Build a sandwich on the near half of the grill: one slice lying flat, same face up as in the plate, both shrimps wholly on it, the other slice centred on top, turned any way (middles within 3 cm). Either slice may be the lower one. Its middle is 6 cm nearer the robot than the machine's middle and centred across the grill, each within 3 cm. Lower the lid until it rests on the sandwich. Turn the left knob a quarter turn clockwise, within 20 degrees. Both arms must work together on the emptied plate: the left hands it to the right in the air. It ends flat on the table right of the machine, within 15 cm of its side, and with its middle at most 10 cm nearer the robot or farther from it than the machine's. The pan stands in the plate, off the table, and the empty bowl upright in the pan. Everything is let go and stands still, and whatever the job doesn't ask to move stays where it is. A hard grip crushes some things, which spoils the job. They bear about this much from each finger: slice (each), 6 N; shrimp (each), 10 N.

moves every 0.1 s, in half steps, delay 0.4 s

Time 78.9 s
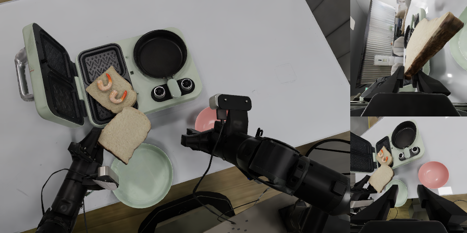C574 R511638282463584540592538506041 L448656288519527594511595471014

L502460536518466501500
L502460536516464501500
L500458535515462498500
L500456535515462498500
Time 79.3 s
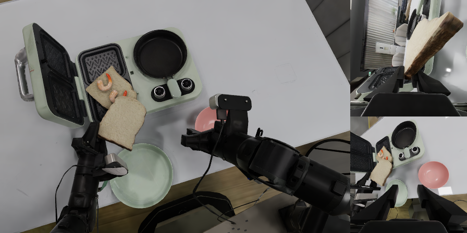C574 R511638282463584540592538506041 L446657292498525597519595476014

L501456534514462496500
L504456530512464493500
L506458521511478497500
L507458519511484497500
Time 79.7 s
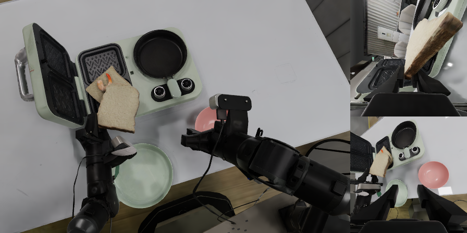C574 R511638282463584540592538506041 L444656298474524594528595484014

L508458521509486498500
L512456524509486496500
L512456524509484496500
L510454522510484495500
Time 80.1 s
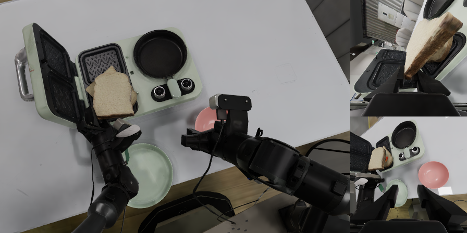C574 R511638282463584540592538506041 L442655301456526586538592492014

L510454522510486495500
L511454518508496500500
L513456514508504507500
L515456513507512510500
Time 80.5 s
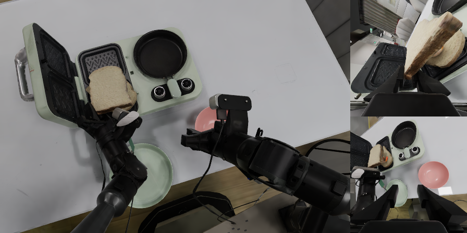C574 R511638282463584540592538506041 L442655303445530578546589499014

L516456515509514513500
L516456515509514513500
L518454516509514513500
L516458515509514511500
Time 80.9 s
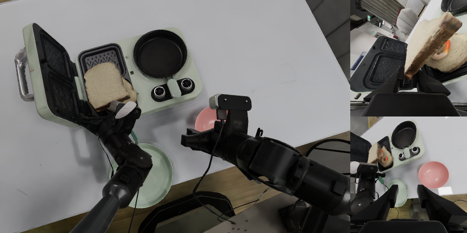C574 R511638282463584540592538506041 L441655304440533573551586503014

L513462514508512509500
L507472510507508506500
L505484506503504505500
L501494502
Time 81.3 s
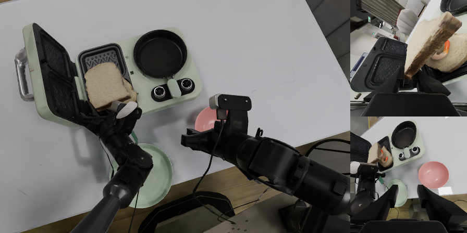C574 R511638282463584540592538506041 L442653304441531575549587502014

hold
hold
hold
L498518499
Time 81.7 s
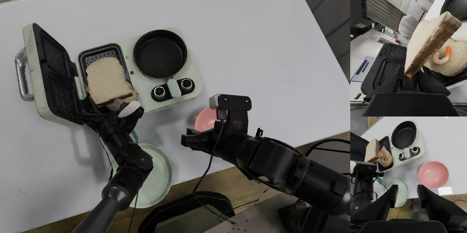C574 R511638282463584540592538506041 L443650306443527578546589503014

L496534499496498499500
L494538498
L493546496494498500500
L493546496494498500500
L492546493494498500500
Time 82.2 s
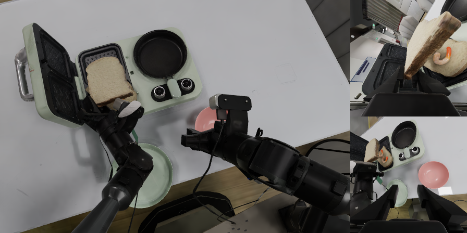C574 R511638282463584540592538506041 L443650306443526578546589504014

L490542493494496500500
L490538493494496500500
L490536493494496500500
L490536493
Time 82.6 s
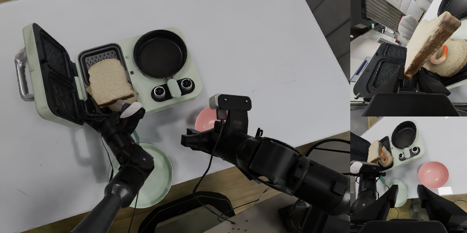C574 R511638282463584540592538506041 L443654306444528578546589502014

L490536493
L488530492
L488524492
L488518492
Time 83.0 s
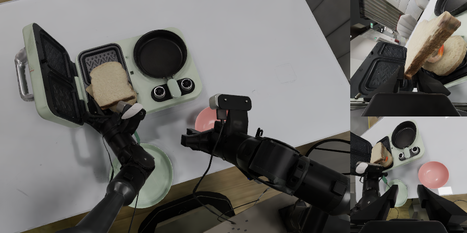C574 R511638282463584540592538506041 L443657306443529577546589501014

L488518490
L488518490
L488518490
L492514493
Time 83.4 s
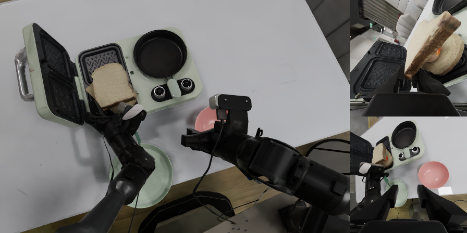C574 R511638282463584540592538506041 L444659306444529577546589501014

L493510496
L495504496
L497502497
hold
hold
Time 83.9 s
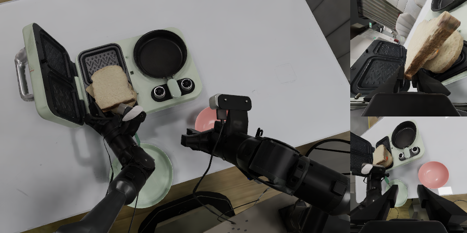C574 R511638282463584540592538506041 L443661305443530577546589500014

hold
L498502499501500498507
L496504499501500498507
L494504498500500500510
L496504499500500500507
L498506499500502500509
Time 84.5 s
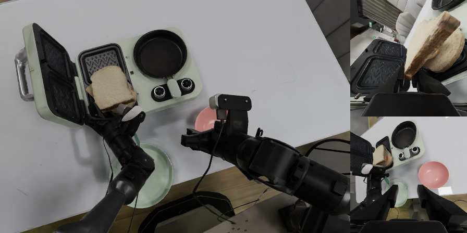C574 R511638282463584540592538506041 L442661305443530576546589500016

L500506500500502500507
L510506488
L521504479
L530500467
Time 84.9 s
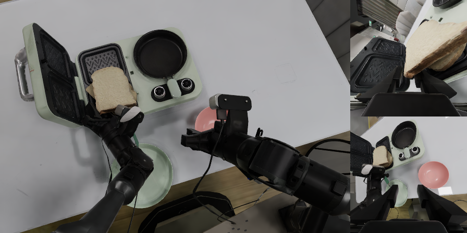C574 R511638282463584540592538506041 L441662305442530576547588501029

L539496459
L543488452
L542482450
L540472447
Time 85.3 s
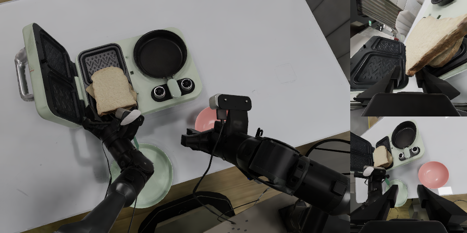C574 R511638282463584540592538506041 L443663302442530576546589500032

L537464446
L522474452500508485500
L507486460499516475500
L501504467498520464500
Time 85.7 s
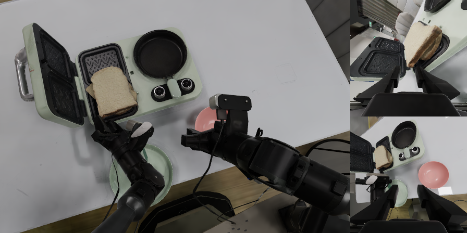C574 R511638282463584540592538506041 L450661294443530576547588500032

L506518471494524457500
L510524474493522454500
L510526472493520454500
L512528472493518452500
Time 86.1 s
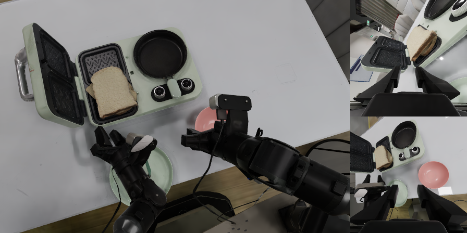C574 R511638282463584540592538506041 L451657286450536579557582499032

L513530470491516452500
L513530468489514451500
L514530467485512450500
L513532464483510451500
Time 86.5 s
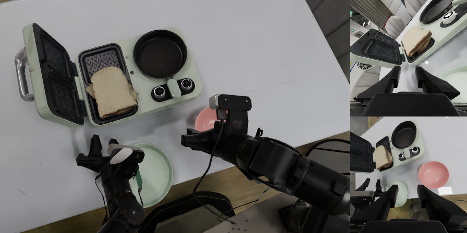C574 R511638282463584540592538506041 L450659281467547582576565493032

L513534462481508451500
L514536460479504450500
L516536459477502450500
L517536457475500451500
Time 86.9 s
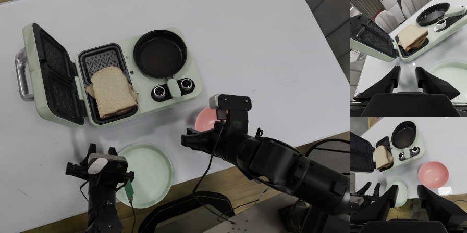C574 R511638282463584540592538506041 L448661276483556581590542489032

L515538454472498452500
L515538454470498452500
L517536455468496451500
L520534454466494451500
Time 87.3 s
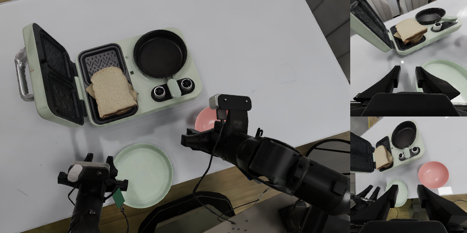C574 R511638282463584540592538506041 L447664270497564577598517490032

L522534454465492450500
L525528464471498464500
L526524468472498467500
L525520470472498467500
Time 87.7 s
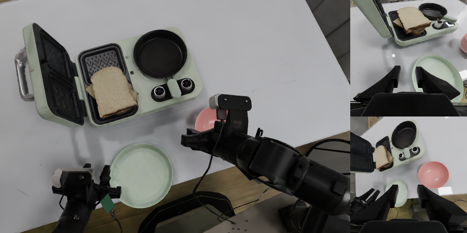C574 R511638282463584540592538506041 L445667264507572569600494496032

L525520472472496467500
L526514481479500471500
L526512483479498473500
L526514481477498472500
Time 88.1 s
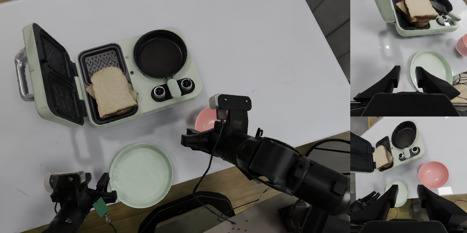C574 R511638282463584540592538506041 L445670259514578561598480503032

L527516479473496469500
L526518476472498467500
L528516481477500472500
L531512486484504477500
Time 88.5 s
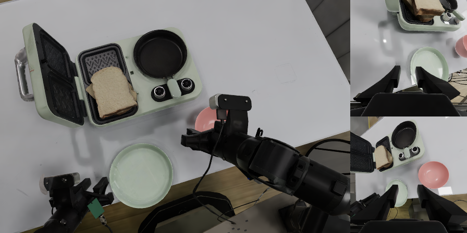C574 R511638282463584540592538506041 L444671256517581556596473509032

L532510491487504482500
L531510492489506482500
L531510492489504482500
L531510492489506482500
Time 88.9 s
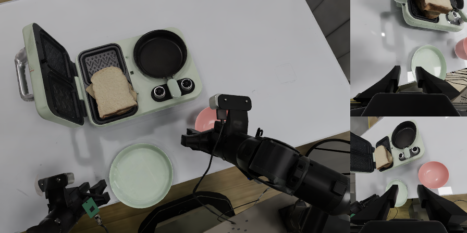C574 R511638282463584540592538506041 L443672254520583552594468514032

L529506494490504485500
L523502494493504488500
L514502496496502493500
L509502496
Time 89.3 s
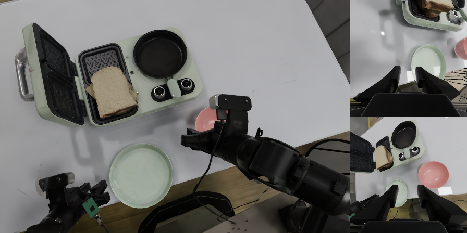C574 R511638282463584540592538506041 L444672254522584550593467515032

L502500499
hold
hold
hold
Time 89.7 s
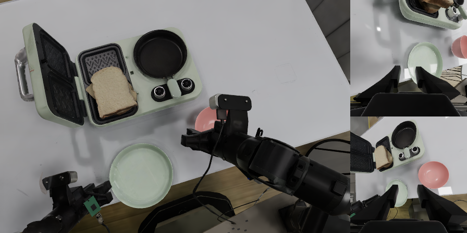C574 R511638282463584540592538506041 L447673254527584547592462515032

hold
L505520510500500500495
L510542522500500500495
L513550527502500501494
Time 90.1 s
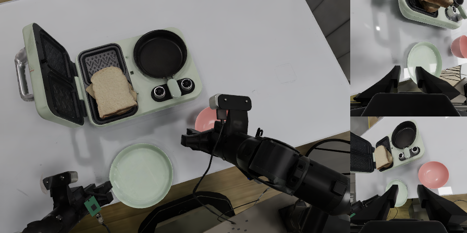C574 R511638282463584540592538506041 L447673253527584547591462514032

L509552526
L510544517
L511538514
L509524505
L505512497
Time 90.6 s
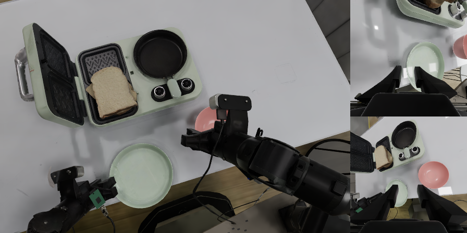C574 R511638282463584540592538506041 L449679258528583547591461514025

L504504493498502499476
L507502492498504499476
L507500490498502499491
L507500490
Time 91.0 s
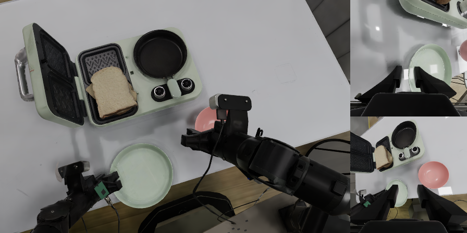C574 R511638282463584540592538506041 L449684261527584548591462515025

L507500492
L505500491
L504500493
L504500495
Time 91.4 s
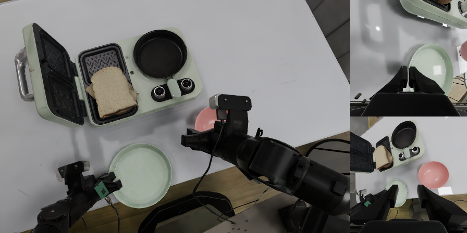C574 R511638282463584540592538506041 L449684261527584548591462516002

L504482493
L503466490
L503434490
L507412492
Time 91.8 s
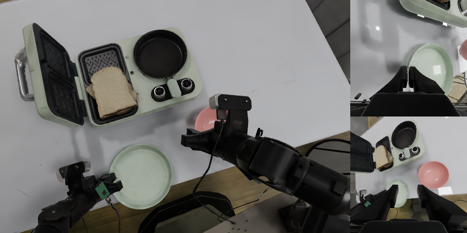C574 R511638282463584540592538506041 L450684260527584547592462515002

L506394493
L504388495
L508388509504494499499
L512392522506492500499
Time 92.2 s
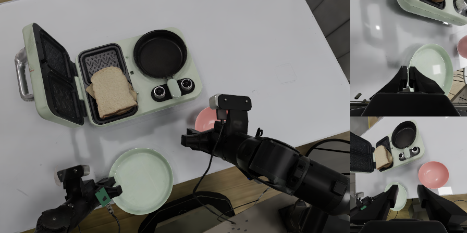C574 R511638282463584540592538506041 L451677256528585546592463514002

L518408547508480500499
L521424562511468499499
L524442576513462498499
L525452586515462498499
